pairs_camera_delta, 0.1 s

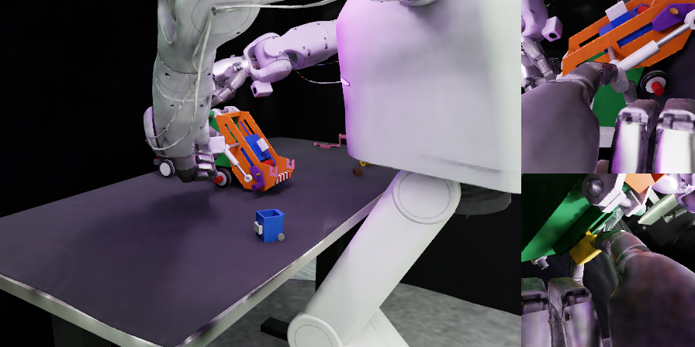R -135 -173 1186, -36 84 -41, 86 13 -49, 23, tips -38 -79 198, -35 -110 197, -18 -75 99, 1 -78 91, 19 -87 80. L -90 -51 1050, 68 -4 74, -49 73 48, 14, tips -40 84 193, -39 105 194, -17 75 101, 3 76 93, 21 82 84. Camera 338, 0 -97 -26

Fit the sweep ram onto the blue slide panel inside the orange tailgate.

R: position x=+0 y=+0 z=+0 rotation rx=+0.0 ry=+0.1 rz=+0.0 grip=-23 index index_x=+0 index_y=+0 index_z=+0 | L: position x=+2 y=-1 z=+3 rotation rx=-0.1 ry=+0.0 rz=-0.1 grip=-14 thumb thumb_x=+0 thumb_y=+0 thumb_z=+0 index index_x=+0 index_y=+0 index_z=+0
